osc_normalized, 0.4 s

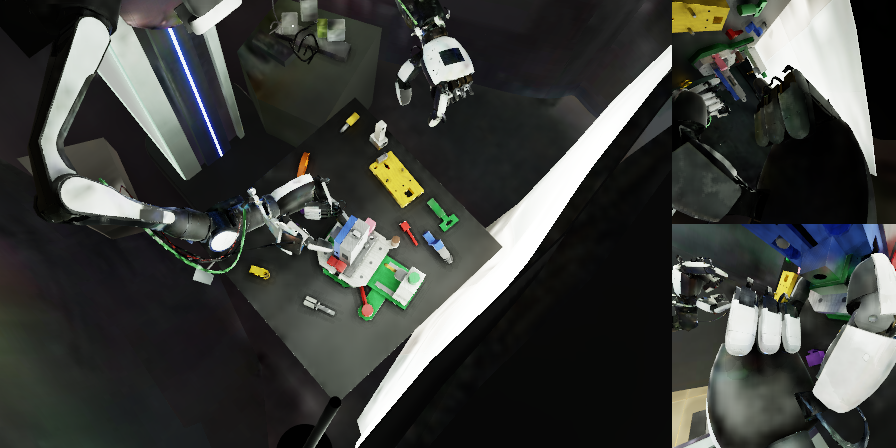R 472 -52 83, 71 17 -68, 20 -98 -3, 43, tips 36 109 71, 39 41 76, 22 74 5, 36 74 -9, 47 74 -25. L 419 240 146, 8 -88 -46, 98 -2 21, 59, tips 43 -115 77, 41 -30 81, 28 -73 16, 41 -70 3, 56 -67 -11. Camera 691 -271 1244, -19 19 -96, 70 71 0

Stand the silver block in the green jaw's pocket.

[0.000, 0.004, 0.000, 0.000, 0.000, 0.000, -0.04, 0.000, 0.000, 0.000, 0.000, 0.000, 0.000, 0.000, 0.000, 0.000, 0.000, 0.000, 0.000, 0.000, 0.000, 0.000, 0.000, 0.000, 0.000, 0.000, 0.000, 0.000, -0.31, 0.000, 0.000, 0.000, 0.000, 0.000, 0.000, 0.000, 0.000, 0.000, 0.000, 0.000, 0.000, 0.000, 0.000, 0.000]
